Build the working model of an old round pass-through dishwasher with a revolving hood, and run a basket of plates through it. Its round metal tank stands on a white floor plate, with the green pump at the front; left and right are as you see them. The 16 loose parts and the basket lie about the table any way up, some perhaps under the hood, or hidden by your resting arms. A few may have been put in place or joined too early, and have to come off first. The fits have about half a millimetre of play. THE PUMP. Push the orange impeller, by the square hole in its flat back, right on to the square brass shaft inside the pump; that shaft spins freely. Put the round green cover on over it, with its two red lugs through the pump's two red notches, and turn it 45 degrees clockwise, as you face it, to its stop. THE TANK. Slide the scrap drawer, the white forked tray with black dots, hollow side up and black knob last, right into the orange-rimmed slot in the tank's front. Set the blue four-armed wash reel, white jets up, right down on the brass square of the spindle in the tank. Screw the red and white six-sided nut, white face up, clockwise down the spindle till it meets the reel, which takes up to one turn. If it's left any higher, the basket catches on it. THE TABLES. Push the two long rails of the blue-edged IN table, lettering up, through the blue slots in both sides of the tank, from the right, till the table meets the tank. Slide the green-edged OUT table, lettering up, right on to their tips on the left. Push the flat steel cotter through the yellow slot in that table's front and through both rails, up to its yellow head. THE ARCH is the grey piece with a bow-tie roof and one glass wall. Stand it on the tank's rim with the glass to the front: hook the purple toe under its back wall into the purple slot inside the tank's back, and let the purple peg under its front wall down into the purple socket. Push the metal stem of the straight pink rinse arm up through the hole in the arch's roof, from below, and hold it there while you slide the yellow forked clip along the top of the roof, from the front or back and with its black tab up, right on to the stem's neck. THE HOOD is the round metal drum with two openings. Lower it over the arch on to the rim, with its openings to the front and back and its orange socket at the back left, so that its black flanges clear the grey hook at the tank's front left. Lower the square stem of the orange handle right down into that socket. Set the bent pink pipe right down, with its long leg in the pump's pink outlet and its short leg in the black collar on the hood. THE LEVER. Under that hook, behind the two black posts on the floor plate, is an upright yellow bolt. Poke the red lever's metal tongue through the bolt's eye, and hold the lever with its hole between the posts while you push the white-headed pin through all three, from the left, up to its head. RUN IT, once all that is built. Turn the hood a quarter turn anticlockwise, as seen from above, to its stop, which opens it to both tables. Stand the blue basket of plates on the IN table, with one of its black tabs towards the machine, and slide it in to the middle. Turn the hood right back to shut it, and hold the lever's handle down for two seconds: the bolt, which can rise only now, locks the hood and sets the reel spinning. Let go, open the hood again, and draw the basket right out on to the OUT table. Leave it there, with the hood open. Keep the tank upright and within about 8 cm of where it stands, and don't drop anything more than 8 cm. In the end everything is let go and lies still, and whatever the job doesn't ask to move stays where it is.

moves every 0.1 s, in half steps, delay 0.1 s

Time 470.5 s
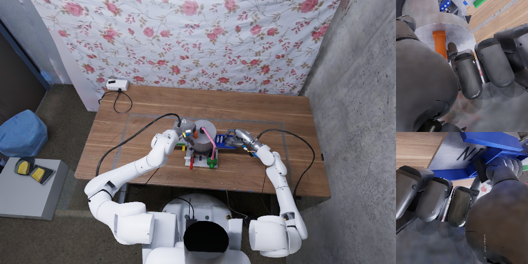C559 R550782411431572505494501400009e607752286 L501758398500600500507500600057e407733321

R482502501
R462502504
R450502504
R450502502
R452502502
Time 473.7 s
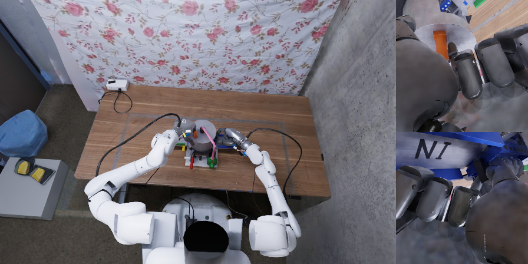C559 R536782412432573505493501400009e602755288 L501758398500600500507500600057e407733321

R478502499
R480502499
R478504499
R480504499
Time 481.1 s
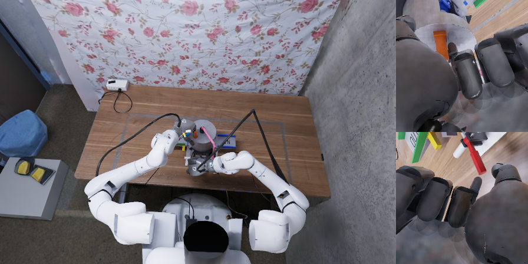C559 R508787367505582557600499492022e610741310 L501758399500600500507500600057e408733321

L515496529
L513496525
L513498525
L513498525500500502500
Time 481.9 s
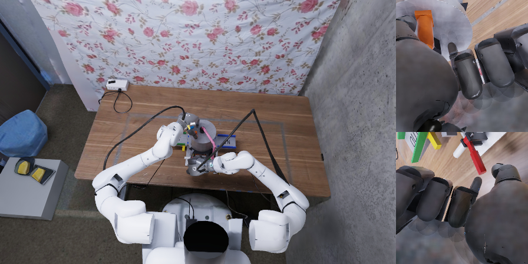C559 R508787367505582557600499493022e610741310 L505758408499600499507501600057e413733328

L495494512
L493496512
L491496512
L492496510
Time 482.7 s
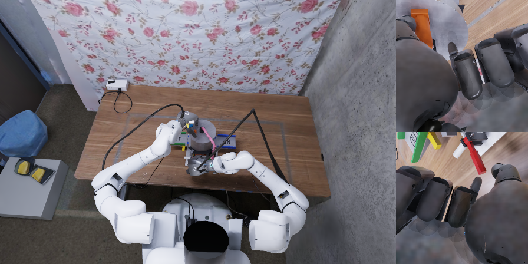C559 R508787367505582557600499493022e610741310 L504758410499600499507501600057e413732328

L498496504
L498496504
L498496504
L498496504
L498498504
L498498504
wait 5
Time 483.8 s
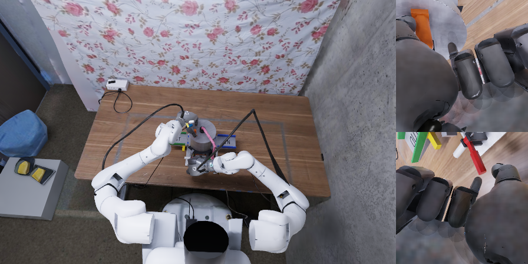C559 R508787367505582557600499493022e610741310 L503758410499600499507501600057e413732328

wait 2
L498498502
L494498506502498500500
L492498510
L490500510
L492500510
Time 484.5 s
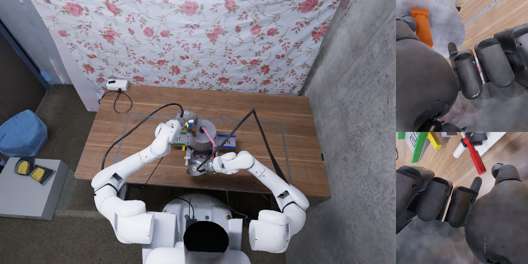C559 R508787367505582557600499493022e610741310 L503758411499600500506500600057e413732328

L492500508
L494500506
L494500506
L494500506
L494500506
L494500506
L494500504
L494500504
L494500506
L494500506
L494500504
L494500504
L492502508
L493502512
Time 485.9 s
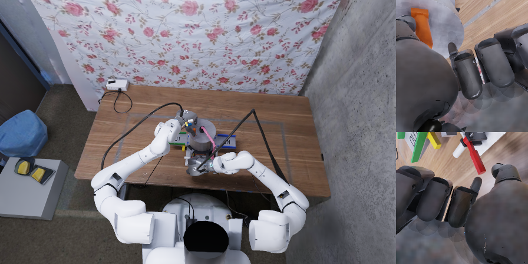C559 R508787367505582557600499493022e610741310 L503758412499600500507500600057e412732328

L489502517
L487502519
L489502517
L490502510
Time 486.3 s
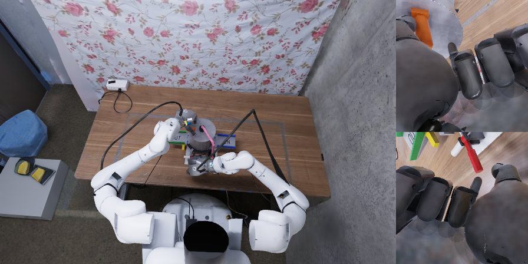C559 R508787367505582557600499493022e610741310 L502758414499600500507500600058e412732328

L492502506
L494502504
L494502504
L494502504
L494502504
L494502504
L494502504
L494502504
L496502504
L496502504
L496502504
L496502504
L496502502
L496502502
L496502502
L496502502
L496502502
L496502502
L500502498500502498500
L502502492500506498500
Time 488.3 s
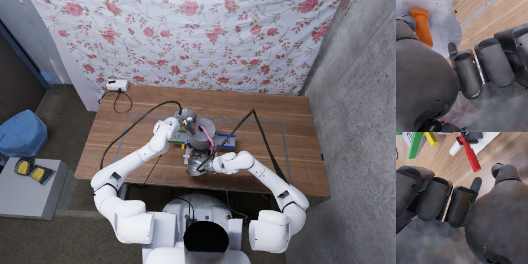C559 R508787367505582557600499493022e610741310 L501758415499600500506500600058e412731328

L502502492
L502504494
L506504492
L506504492
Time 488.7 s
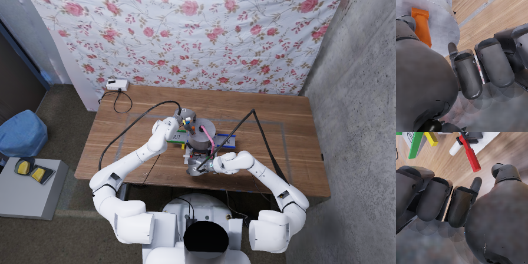C559 R508787367505582557600499493022e610741310 L501757415500600501508499600058e411731327

L506506492
L504506492
L504504492
L506504492
L506504492
L506504492
L506506492
L506506492
L504504492
L504504492
L504504494
L504506494
L504504494
L502504494
L504504494
L504504494
L504504494
L504504494
L504504496498502502500
L504504498
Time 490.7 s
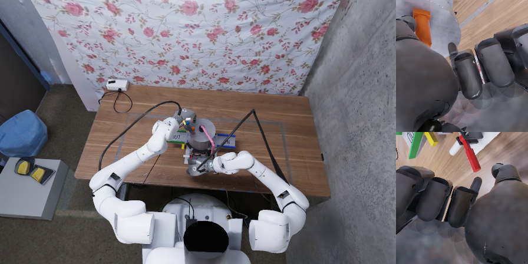C559 R508787367505582557600499493023e610741310 L501758414500600501509499600058e411731327

L502500506
L498500510
L496500510
L496498508
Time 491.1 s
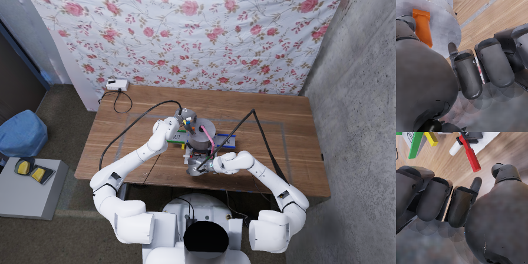C559 R508787367505582557600499493023e610741310 L501758415499600500509500600058e412731328

L496496508
L498496506
L498496504
L498498504
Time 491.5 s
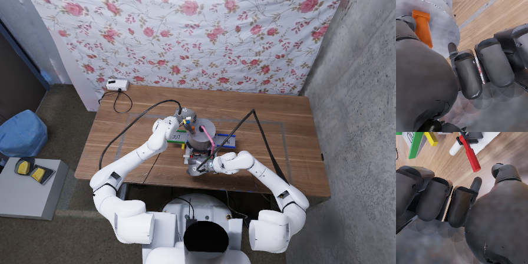C559 R508787367505582557600499493023e610741310 L501758415499600500509500600058e412731328

L500498504
L500498502
L498498502
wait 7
L500500504
L498500506
L498498508
L498496510
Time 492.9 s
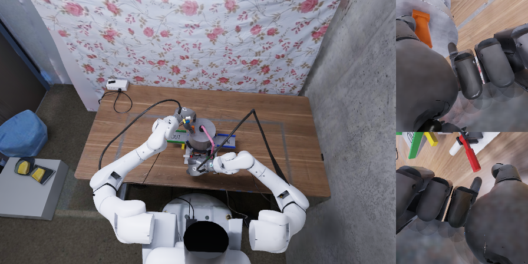C559 R508787367505582557600499493023e610741310 L500758416499600500509500600058e412731328

L498496510
L496496510
L496496510
L498496506
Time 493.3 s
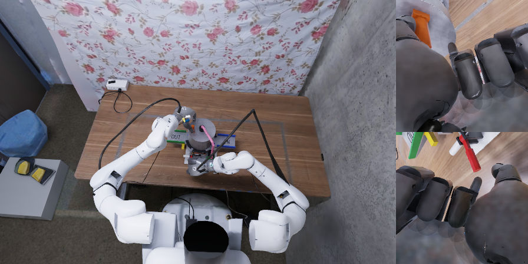C559 R508787367505582557600499493023e610741310 L500758417499600500510500600058e412730329

hold
hold
hold
L502498506
L501498512500502500500
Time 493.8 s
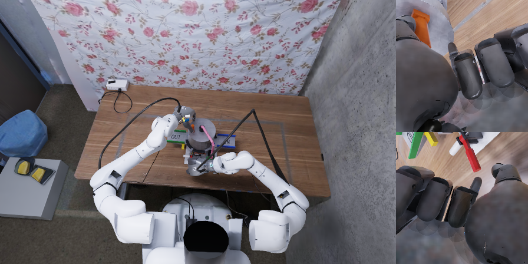C559 R508787367505582557600499493023e610741310 L500758418499600500509500600058e412730329

L499500514
L499500516
L498500510
hold
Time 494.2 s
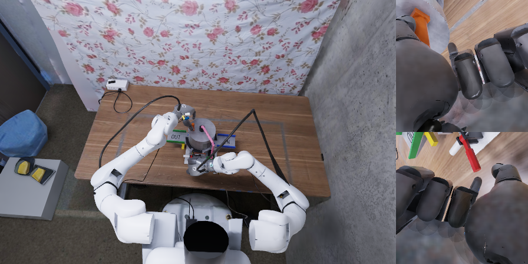C559 R508787367505582557600499493023e610741310 L500758421499600500510500599058e412730330

hold
hold
L500502506
L500502510
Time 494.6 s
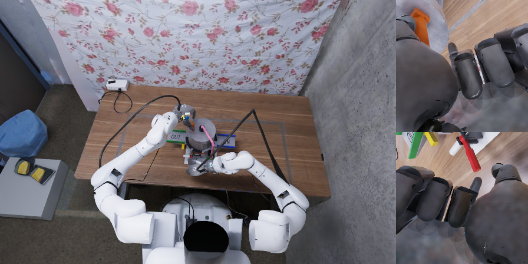C559 R508787367505582557600499493023e610741310 L500758421499600500510500599058e413730330

L499502514
L501502514500498498500
L500502508
hold
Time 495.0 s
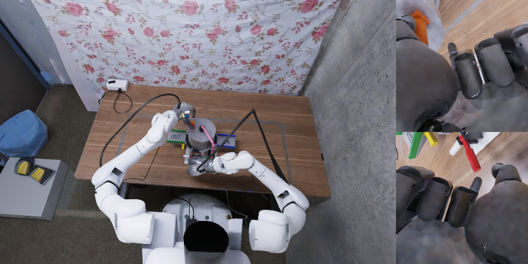C559 R508787367505582557600499493023e610741310 L500758423500600500510500600058e413730331

hold
hold
L502502504
L502502510
L505500514
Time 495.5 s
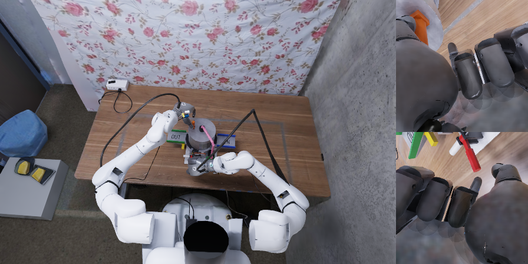C559 R508787367505582557600499493023e610741310 L500758424500600500509500600058e414730331

L505500514
L502500508
hold
hold
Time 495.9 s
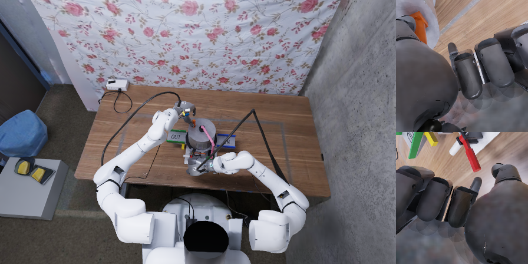C559 R508787367505582557600499493023e610741310 L500758426500600500509500600058e415729332

hold
L504498504500502502500
L506498508
L507498512
L507500512
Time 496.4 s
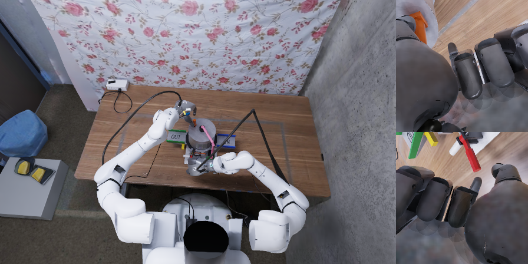C559 R508787367505582557600499493023e610741310 L501758427499600500510500599058e416729333

L504500506
L504500502
hold
hold
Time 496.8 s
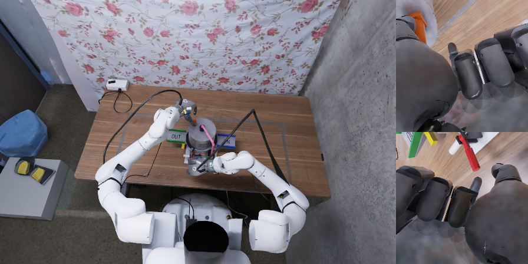C559 R508787367505582557600499493023e610741310 L501758428499600500510500599058e417729334

L500502496
L498502490
L498502490
L498502494
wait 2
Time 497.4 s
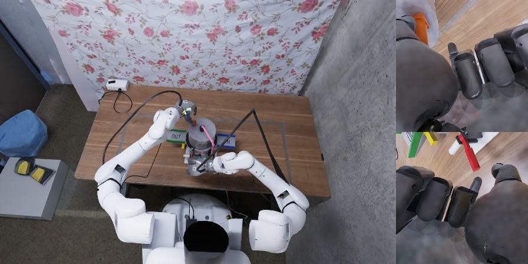C559 R508787367505582557600499493023e610741310 L501758427499600500510500599058e416729334

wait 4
L498500502
L500500504500502500500
L502500508
L502498510
L506496510
L508498510
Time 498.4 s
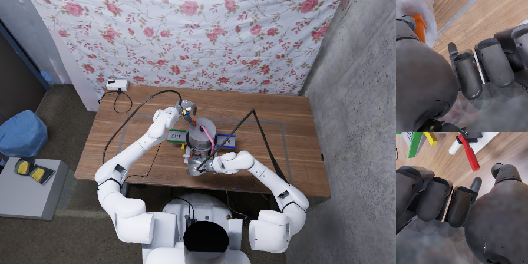C559 R508787367505582557600499493023e610741310 L501758428499600500511500599058e416729334

L506498506
L504498504
L504498502
L502498502
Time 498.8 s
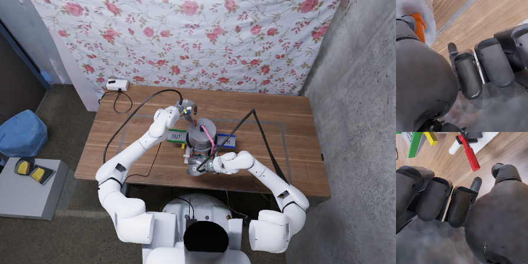C559 R508787367505582557600499493023e610741310 L502758429499600500511500599058e417729335

L502498502
L502498502
L502498502
L502498502
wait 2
L504498504
L506498508
L506498510
L506498510502498500500
L506498506
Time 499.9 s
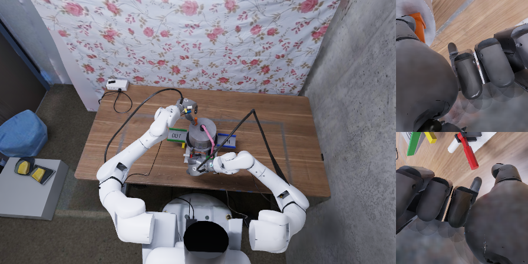C559 R508787367505582557600499493023e610741310 L502758430499600500511500599058e418728336

L504498502
hold
hold
L500498496500504498500
L496498490500506498500
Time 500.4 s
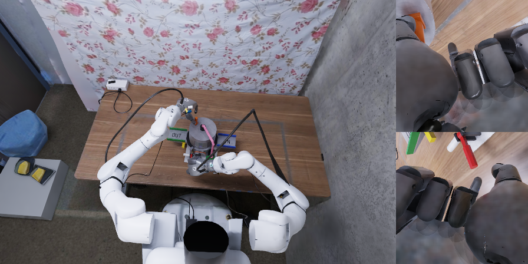C559 R508787367505582557600499493023e610741310 L503758430499600500511500599058e418728336

L492500492
L496504494
L498504496
L498504496
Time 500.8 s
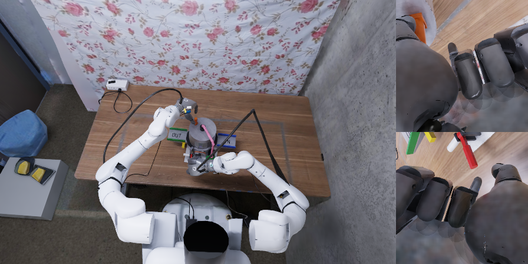C559 R508787367505582557600499493023e610741310 L502757430500600501513499599058e417728335

L498504496
L498504496
L498504496
L498504496
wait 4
L502500502498502502500
L504500504
L506498510
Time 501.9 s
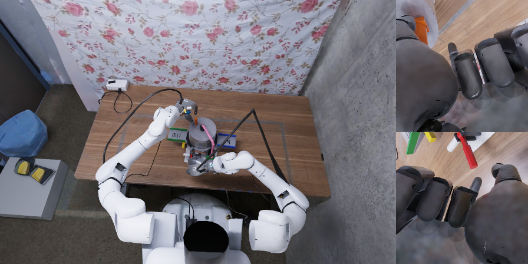C559 R508787367505582557600499493023e610741310 L502758429499600499513501599058e417728335

L506498510
L506498510
L507496512
L504496508
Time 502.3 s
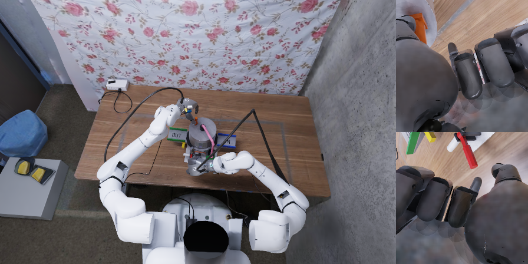C559 R508787367505582557600499493023e610741310 L503758430499600499513501599058e418728336

L502496506
L502496504
L502496504
L502496504
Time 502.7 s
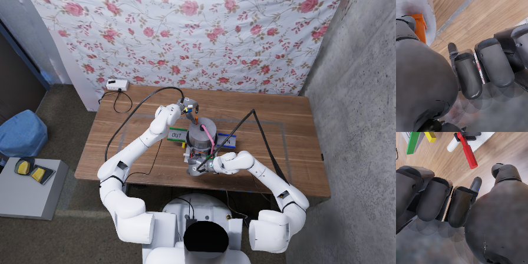C559 R508787367505582557600499493023e610741310 L503758431499600499513501599058e419728337

L502498504
L502498504
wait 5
L502498504
L504498506
L500498502
L496498494502500498500
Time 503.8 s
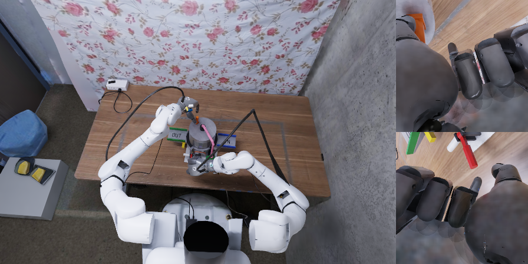C559 R508787367505582557600499493023e610741310 L504758432499600500513501599058e419727337

L494500494
L496504494
L498504496
hold
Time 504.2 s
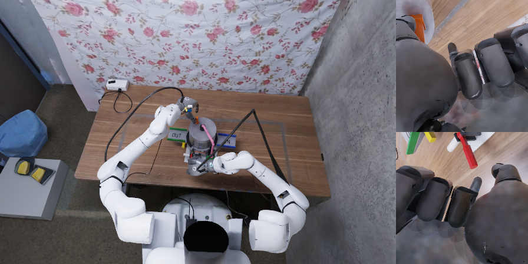C559 R508787367505582557600499493023e609741310 L504757432500600501513499599058e418728336

hold
L500504498
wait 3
R494500506500504500500
R490498510500506500500
R488498511500506500500
R490500510500506500500
R490500510500506500500
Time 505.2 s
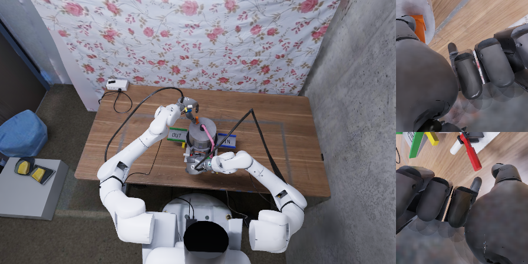C559 R506787369507582557599499489023e608742311 L504757431500600501513499599058e418728336

R490500510
R492500506500504500500
R496500504
hold
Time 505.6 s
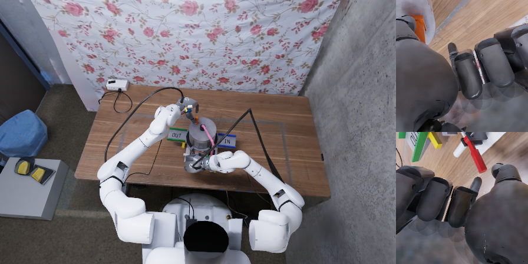C559 R505786371509582557599499486023e606743312 L504758431500600500513500599058e418728336

hold
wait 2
R489516515
R479530527502500502500
R483528525
